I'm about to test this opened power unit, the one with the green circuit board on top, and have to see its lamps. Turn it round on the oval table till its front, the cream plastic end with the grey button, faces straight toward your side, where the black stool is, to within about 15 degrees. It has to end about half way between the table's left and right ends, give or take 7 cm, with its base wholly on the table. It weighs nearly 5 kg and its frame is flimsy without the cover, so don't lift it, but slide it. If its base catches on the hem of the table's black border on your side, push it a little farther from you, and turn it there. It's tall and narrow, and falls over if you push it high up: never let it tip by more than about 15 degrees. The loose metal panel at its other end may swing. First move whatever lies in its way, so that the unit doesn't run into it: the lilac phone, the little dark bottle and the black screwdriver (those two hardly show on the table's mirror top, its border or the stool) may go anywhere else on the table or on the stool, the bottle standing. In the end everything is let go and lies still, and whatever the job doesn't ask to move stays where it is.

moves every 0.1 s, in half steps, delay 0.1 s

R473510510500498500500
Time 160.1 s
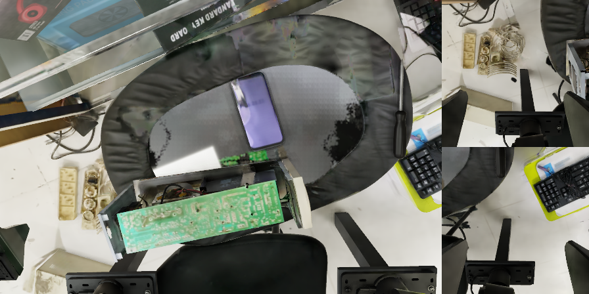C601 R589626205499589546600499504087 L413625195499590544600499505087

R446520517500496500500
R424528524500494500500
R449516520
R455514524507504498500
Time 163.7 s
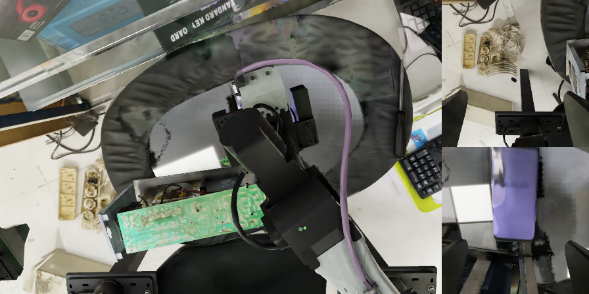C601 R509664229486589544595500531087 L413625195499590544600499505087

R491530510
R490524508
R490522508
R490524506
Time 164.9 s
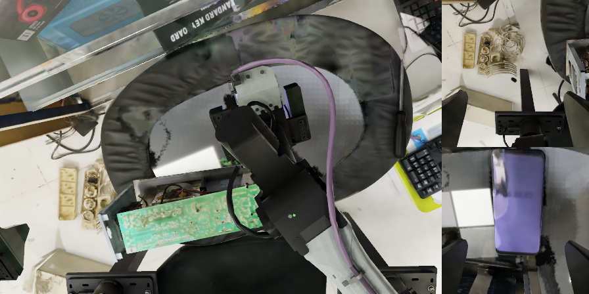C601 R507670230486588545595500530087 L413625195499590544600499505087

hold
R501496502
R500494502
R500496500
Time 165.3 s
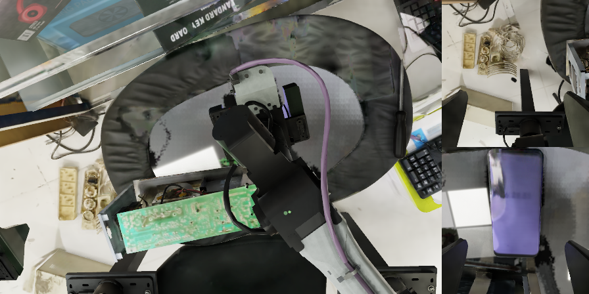C601 R507671230488588546596498529087 L413625195499590544600499505087

R500496500
R498496500
R498496500
R498496500
R500496500
R500496500
R498522500488498497500
R499548498475498494500
R501572494463498491500
R509592480452498486500
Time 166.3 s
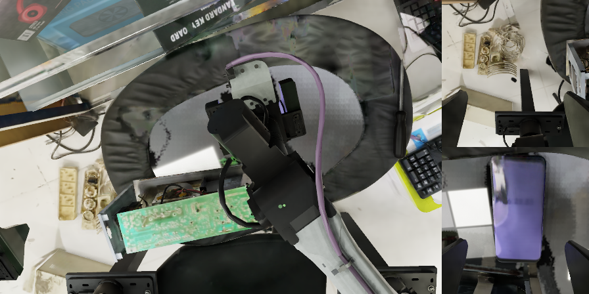C601 R505674232489589544596498529087 L413625195499590544600499505087

R518592471453498488500
R523578473459500490500
R523560475467500494500
R520542480474500496500
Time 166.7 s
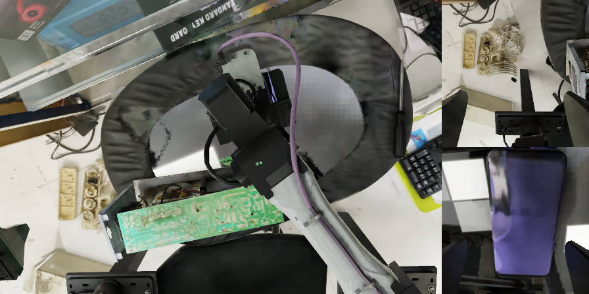C601 R505687231494596529595497530087 L413625195499590544600499505087

R515534483480500499500
R515532483482500499500
R516532486484500500500
R516534486486500498500
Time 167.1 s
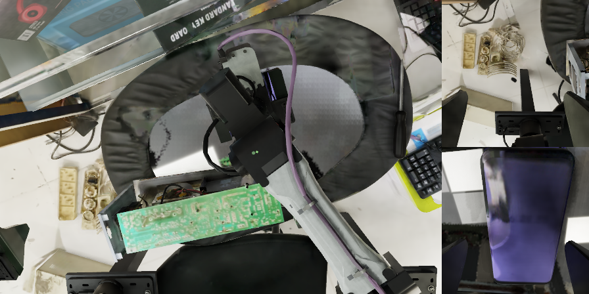C601 R505691231495597525595497531087 L413625195499590544600499505087

R518536486486500498500
R518540486486500498500
R516544487486500498500
R515540489488500499500
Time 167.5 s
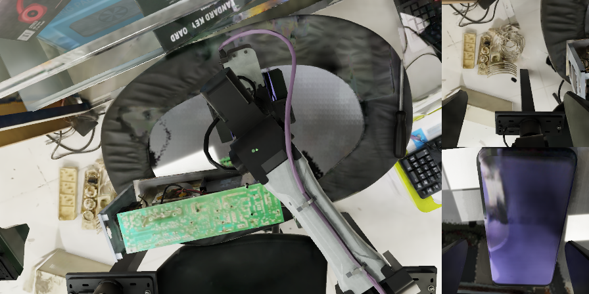C601 R505693230496597523595497531087 L413625195499590544600499505087

R515536489488500499500
R516530487488500499500
R513526489488500499500
R515526489488500499500
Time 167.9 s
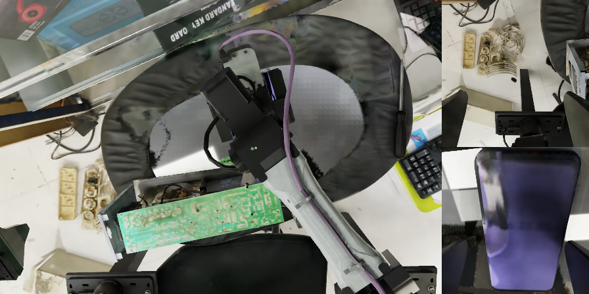C601 R505694230496597523595497531087 L413625195499590544600499505087

R515526489488500499500
R513522489490500499500
R511516490492500500500
R507510489494498499500
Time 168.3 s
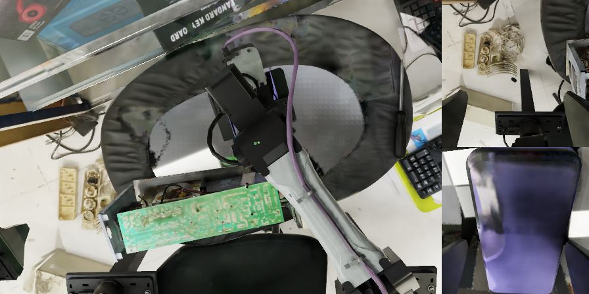C601 R506696230495598520595499530087 L413625195499590544600499505087

R508510492495498497500
R508510492
R508510492
R508510492
R508510492
R508510492
R508510492
R508510492
R508510492
R506510493
R506510493
R510514494
R512516495
R512516495497498497467
R514516493495498497467
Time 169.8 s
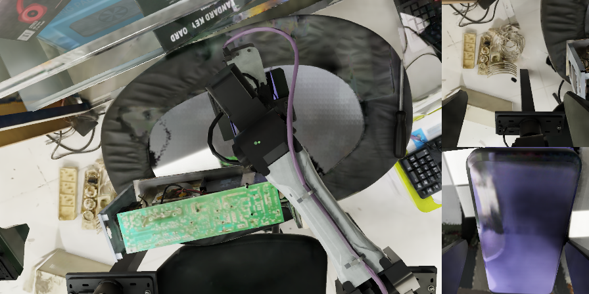C601 R506696230495598520595499530081 L413625195499590544600499505087

R512512493495500497479
R512512493497498497487
R510512492497498497487
R510512492495498497487
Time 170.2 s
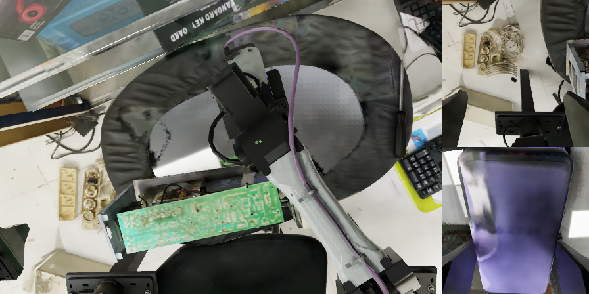C601 R506696230495598520595499530068 L413625195499590544600499505087

R516482496 L517506490504502499460
R519454497 L535512478508506500460
R520430501497500497490 L547516471513506499460
R544422507499504498490 L554506466518506501460
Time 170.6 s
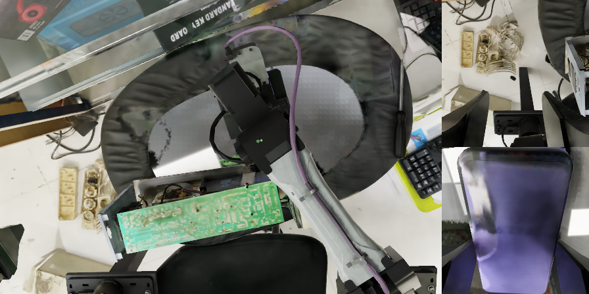C601 R508695230496598518595499530068 L415629193500590543600499502045

R563422512 L553502470523504500460
R574428509502504500490 L548504475521504499478
R584428509504504501490 L545508478521502499500
R586420510509504504490 L544508480521502499500
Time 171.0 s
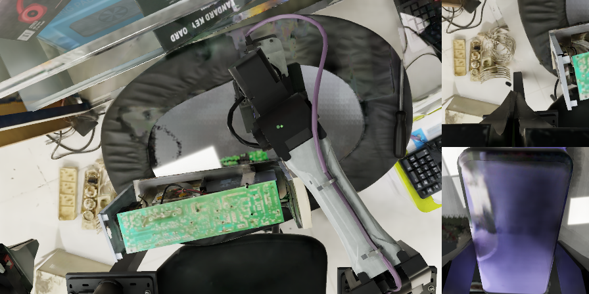C601 R517694232499599514596497526068 L425631187504587550600498496000

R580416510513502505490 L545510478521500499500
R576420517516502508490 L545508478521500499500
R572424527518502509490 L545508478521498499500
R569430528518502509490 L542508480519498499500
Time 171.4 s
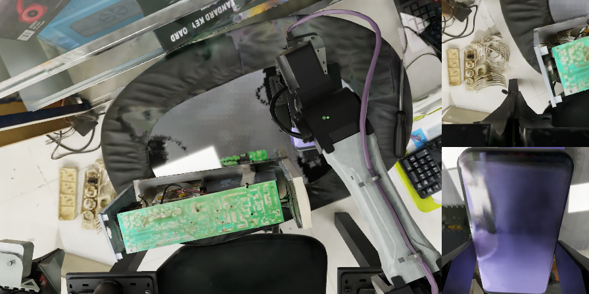C601 R533692232502599510598496521068 L433634182507583555600498490000

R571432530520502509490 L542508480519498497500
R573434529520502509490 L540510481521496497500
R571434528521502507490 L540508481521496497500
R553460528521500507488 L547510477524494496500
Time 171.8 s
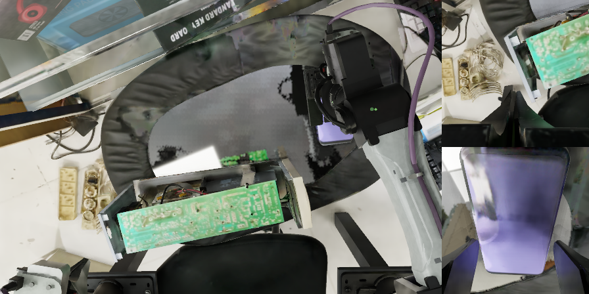C601 R547692234501600510599497517061 L442637176511579560599499484000

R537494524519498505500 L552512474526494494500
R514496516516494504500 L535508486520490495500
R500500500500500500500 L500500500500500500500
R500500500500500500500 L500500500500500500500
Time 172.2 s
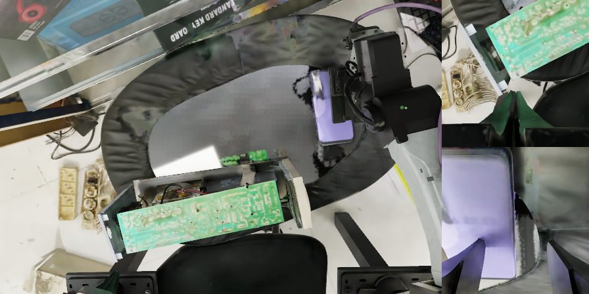C601 R553694234499599511599499514055 L451640170516575564597500476000

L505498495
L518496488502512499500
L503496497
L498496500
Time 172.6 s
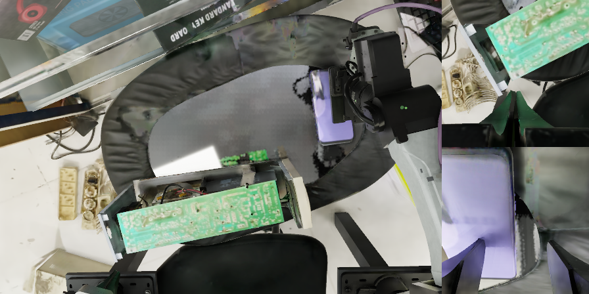C601 R553694234499599511599499514055 L451640170516576563597500475000

L498496500
R500486500 L518514488513494497500
R500472500 L538534479526490496500
R500468502 L538538479526488494500
R483470502502498500532 L531538493534474490500
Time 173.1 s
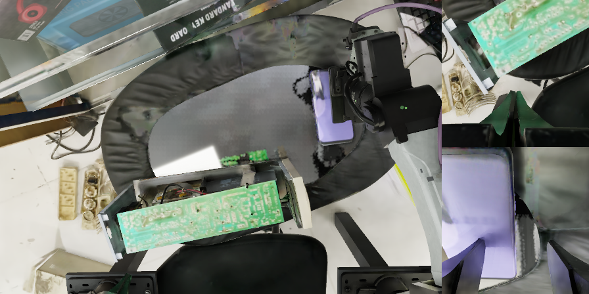C601 R553693234499599510599499514055 L457645165519574565595502469000

R467472502506498500532 L527536507541462486500
R465476499506498500520 L525534506536466487500
R457480499508498500500 L520540509537464485500
R452480502510498501500 L516550517539460485500
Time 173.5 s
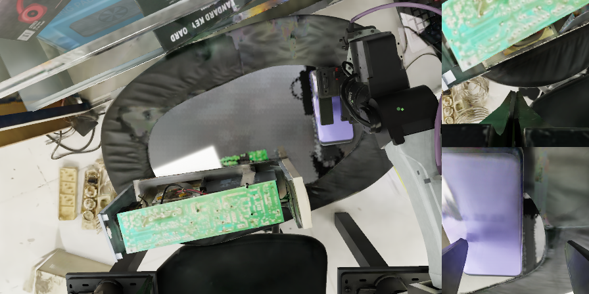C601 R551693234499599511599499516086 L462653162517564575597504476000

R460482504510500501500 L513550516536468489500
R471490507510502501500 L513554516536470489500
R481498510508504500500 L512554519536470487500
R489500510509504498500 L508542517530476487500
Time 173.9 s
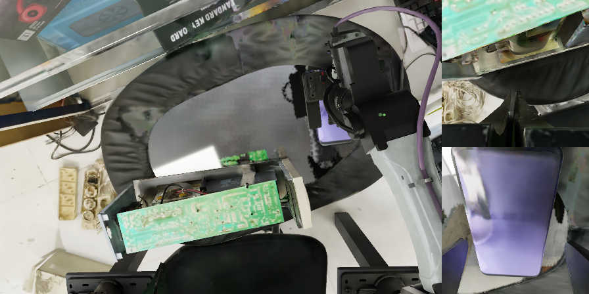C601 R546693233498599512598500517086 L465664162506554584599505489000

R490506508507502498500 L503546519530478489500
R492512506507502498500 L500544523530480489500
R492508506507502498500 L499534520527484492500
R492508506507502498500 L497530520524488496500
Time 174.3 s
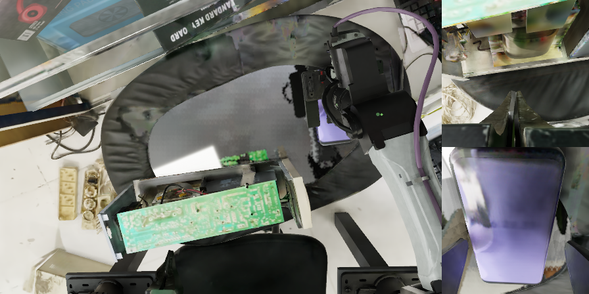C601 R546695233498599512599500517086 L467674163498546589600503501000

R492504508507502498500 L499522520522490495500
R492502508507502498500 L493522521521490499500
R492500506505502497500 L491516518518492501500
R492502506 L489510518516494502500
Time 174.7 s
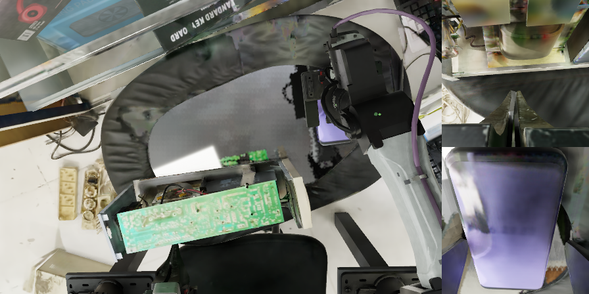C601 R546696233498599513599500516086 L468680165494540591600500506000

R492502506 L487508517516496504500
R492504506 L483508518515496506500
R492504506 L481510518515496508500
R492506506 L481508518515494508500
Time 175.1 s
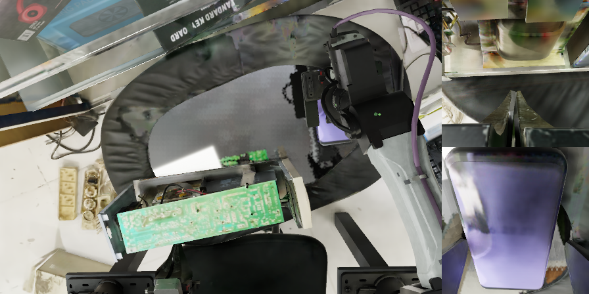C601 R546696233498599513599500516086 L469683166493538592600498509000

R492506506 L483510518515494508500
R492506506 L481504516512496509500
R492506506 L482498512510498509500
R492506506 L483492510510500509500
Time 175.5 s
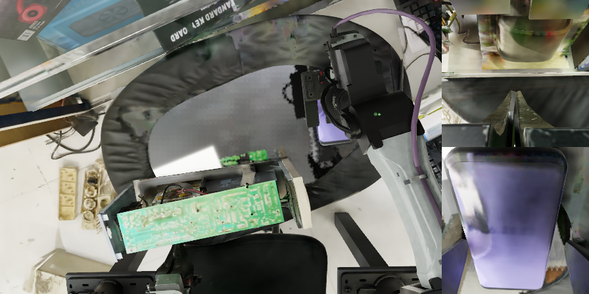C601 R546696233498599513599499516086 L469685167491536593599497511000

R492506506 L481492510510500511500
R492506506 L481492510510500511500
R492506506 L479492509510500511500
R492506506 L482494508508500510500
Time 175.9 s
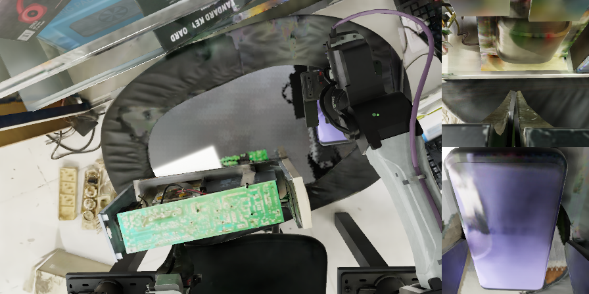C601 R546696233499599513599499516086 L468685168491535593599497511000

R492506506 L484496506506500510500
R492506506 L489496503504500509500
R492506506 L491498502500500506500
R492506506 L492498500
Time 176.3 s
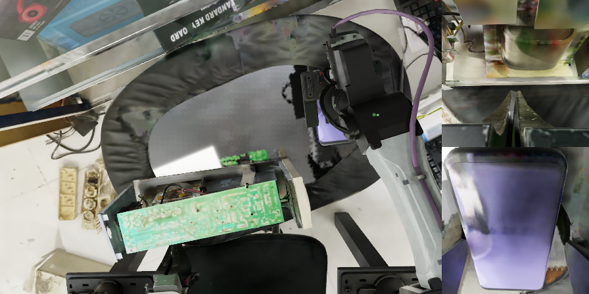C601 R546696233499599513599499516086 L467685169490531594599499511000

R492506506 L494500499
R492506506 L496500499
R492506506
R492506506
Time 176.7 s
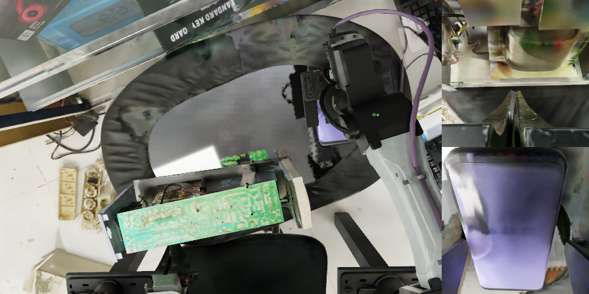C601 R546696233499599513599499516086 L466685169489531594599500511000

R492506506
R492506506504500501464
R492506506504500501464
R495506505504500501476
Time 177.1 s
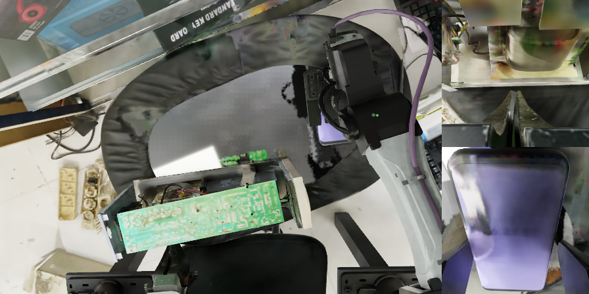C601 R546696234499599514599499516071 L466685169489531594599501511000

R495506503502500500483
R495506503502500500483
R495506503502500500483
R495492503
R495478503
R507468506
R520458509
R540458514
R555458520504502501490
R559466521
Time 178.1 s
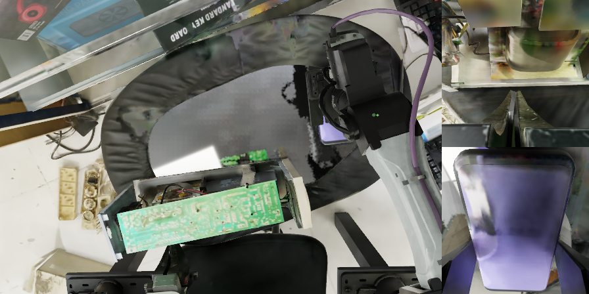C601 R547696234499599514599498516068 L466684169489531594599501511000

R555474520
R534482513
R517490506502494500490
R510494502502494500490
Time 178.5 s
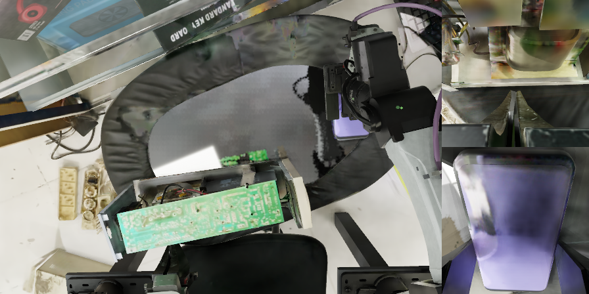C601 R553696236500599514599498513068 L466684169489532594599501511000

R510500502
R512502503
R512506503
R510506502502496500520
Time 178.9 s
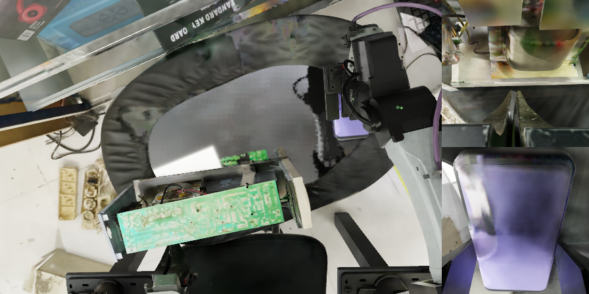C601 R553696236500599514599498514068 L466684169489532594599501511000

R510504502502498500520
R510504502502498500517
R509506498
R508504500
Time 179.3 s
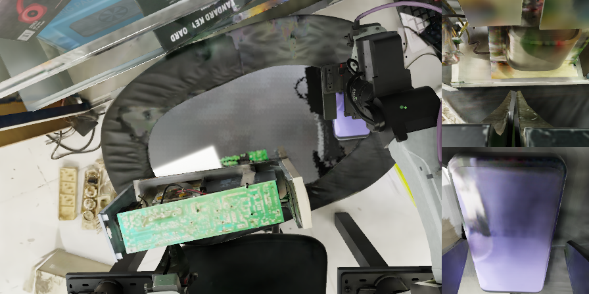C601 R554696237499599515599499514086 L466684169489532594599501511000

R509504498
R509504498
R507474498
R507442498
R520408493502500500500
R534374488506502501500
R564356469514506502500
